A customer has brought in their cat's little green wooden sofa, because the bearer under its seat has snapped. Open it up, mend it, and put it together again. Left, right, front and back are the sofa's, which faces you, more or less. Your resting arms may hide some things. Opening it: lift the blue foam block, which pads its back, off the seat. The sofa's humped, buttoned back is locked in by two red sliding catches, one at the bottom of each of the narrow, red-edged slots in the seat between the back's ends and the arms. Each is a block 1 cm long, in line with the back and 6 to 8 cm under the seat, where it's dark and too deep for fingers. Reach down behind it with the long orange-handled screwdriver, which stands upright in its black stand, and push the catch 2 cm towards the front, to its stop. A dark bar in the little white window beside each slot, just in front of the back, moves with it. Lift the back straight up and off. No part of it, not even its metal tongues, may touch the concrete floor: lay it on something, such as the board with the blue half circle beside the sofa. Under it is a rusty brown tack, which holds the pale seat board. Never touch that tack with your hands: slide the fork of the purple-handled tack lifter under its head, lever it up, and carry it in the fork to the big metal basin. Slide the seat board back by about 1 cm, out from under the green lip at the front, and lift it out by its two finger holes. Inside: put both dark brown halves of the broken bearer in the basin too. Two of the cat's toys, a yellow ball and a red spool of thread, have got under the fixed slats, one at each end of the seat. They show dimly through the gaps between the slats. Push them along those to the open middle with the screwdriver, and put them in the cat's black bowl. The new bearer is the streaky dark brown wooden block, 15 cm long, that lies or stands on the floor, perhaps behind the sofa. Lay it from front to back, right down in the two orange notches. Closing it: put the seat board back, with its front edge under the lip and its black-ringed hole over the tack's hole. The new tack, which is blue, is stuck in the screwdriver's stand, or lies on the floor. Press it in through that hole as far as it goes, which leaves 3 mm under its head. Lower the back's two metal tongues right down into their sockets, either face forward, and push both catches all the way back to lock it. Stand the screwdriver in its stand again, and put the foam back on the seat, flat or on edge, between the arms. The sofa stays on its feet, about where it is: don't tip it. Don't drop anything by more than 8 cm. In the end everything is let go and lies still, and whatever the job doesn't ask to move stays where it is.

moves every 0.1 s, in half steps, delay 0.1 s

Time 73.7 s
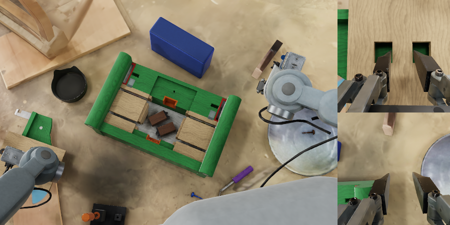C574 R571747338514594532592500461035e638655272 L378791293455588516533499595034e386661221

hold
hold
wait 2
R474504496498500502500 L500476500
R449508489 L500452500
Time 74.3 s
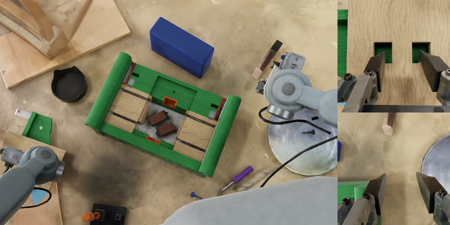C574 R570747338514594532592499461041e637657273 L378790293455588516533499595043e385660220

R406512482495500503500 L502420523516506499500
R380516477493500503500 L509402542531510497500
R360518476493498505500 L517408556549516496500
R362520474491500505500e404538577 L526422571562522494500
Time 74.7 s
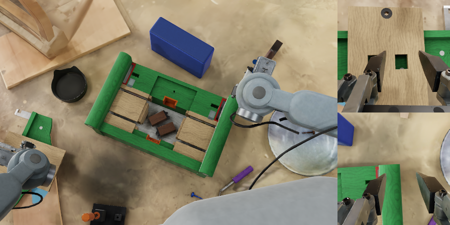C574 R550750333512595528592500461041e625667281 L378773300457584533537483591043e381651214

R360520474491500505500e399500602 L524430563562524496500
R365518481494498501500 L517428566563522497500e503492460
R365520481494498501500 L518424558561522498500e508510463
R366520477493500503500 L515422551560522502500
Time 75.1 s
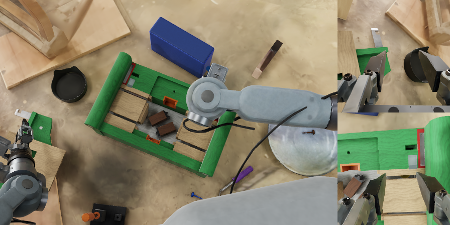C574 R520754327509597522592500461041e603672297 L384756318470557576551442564043e380645206

R375520481494500501500e382500547 L531414542560526506500
R382520480494500501500e384500535 L537408533559528508500
R414514491 L548400514555528513500
R442510494498500500500 L555396501549526521500e520532469
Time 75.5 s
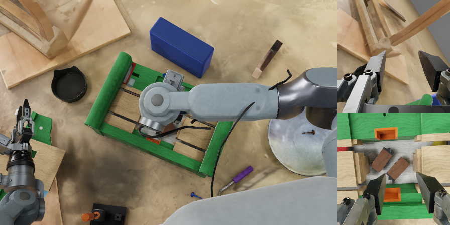C574 R494758322507598517592501461041e580673306 L393735327487515598563425520043e383651202

R476506500e470476521 L569394490543528524500e519524461
R494502501e489464529 L564394481539524523500
R506500511 L570394473538526527500
R503500505 L575396466538528529500
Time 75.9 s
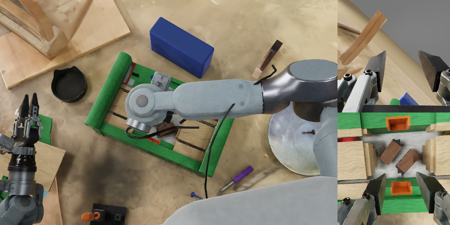C574 R489759321507598516592500461041e573670310 L408712325509483598576437482043e387656194

Re497470520 L572410447534530538500
Re496462526 L576420434533532546500
R503498509 L568448414526532551500
L563466403519532554500
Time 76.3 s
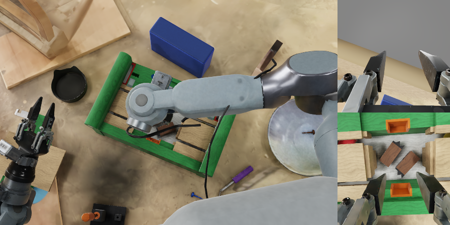C574 R489759322507598516592500461041e572665312 L426695313541468585581471450043e392657182

Re495470517 L553498393511530557500e529466426
Re492466521 L548514388504532558500e528458430
R503498507 L532542388492534556500
L525560391486536556500
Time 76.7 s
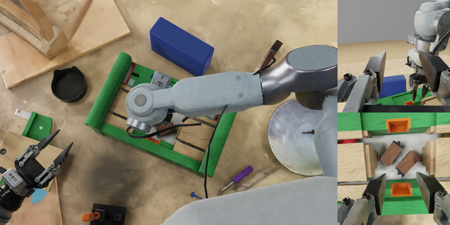C574 R489759322507598516592500461041e571663314 L437697291571488569570507429043e397651169

L516580395477536553500e514464466
L509588402472534546500e524492466
L499590411472530542500
Re497484508 L499594413471530542500
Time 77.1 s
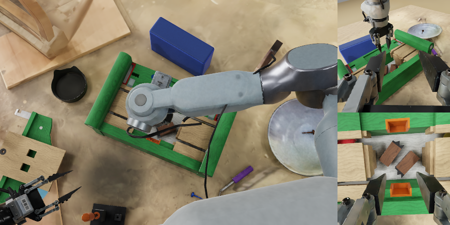C574 R489759322507598516592500461041e571662315 L440715269584529547545515412043e398642163

Re497486508 L502590417469530539500
L503582423472528536500e491486507
R496500497 L506558444479520527500e495496505
L508536463487514516500
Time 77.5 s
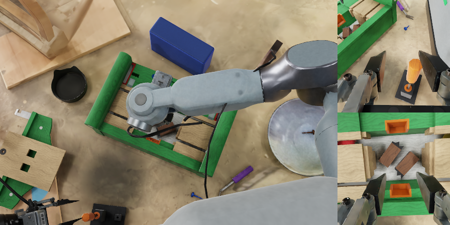C574 R489759322507598516592500461041e571660315 L439735252577560521523504403043e396638164

L507516481495508507500
L505502493
L505498497
L505498497
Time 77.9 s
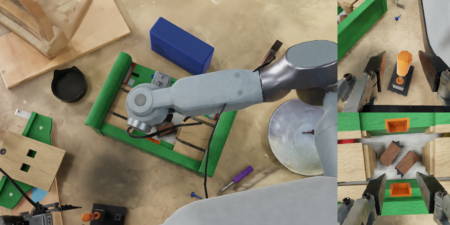C574 R489759322507598516592500461041e571661315 L439738249575565515519501402043e396637165

L503500496
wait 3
R510494477499516504500 L502500498500500500505
R518490454497532508500 L502500500500500500505
R516486466483544515500
R506480491472552524500
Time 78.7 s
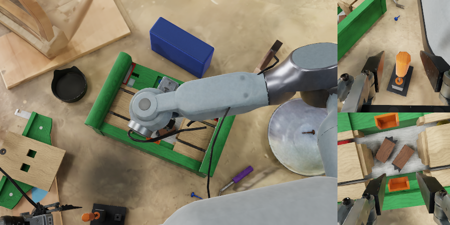C574 R491758316505599512585502447041e574663313 L439738248575565515519501402047e396637164

R490512549471554527500
R474552579469550529500e522590431
R486598571477548518500e492606417
R495626542484548509500
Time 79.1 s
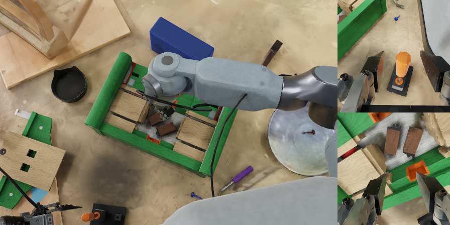C574 R487762325486599494561503420041e582674304 L439738248575565515519501402047e396637164

R494618511491528505500
R505598507496512501500e467554446
R508578503498506500500e466548450
R505572493494504499500
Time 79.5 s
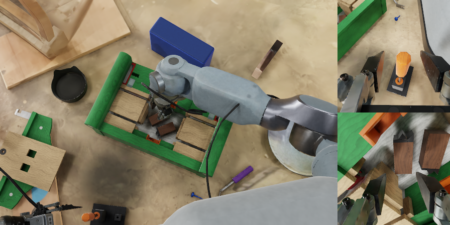C574 R485783329481598492546502411041e576687293 L440738248575565515519501402047e396637164

R506560499
R508550501
R508530499e489514482
R506512499e496510485
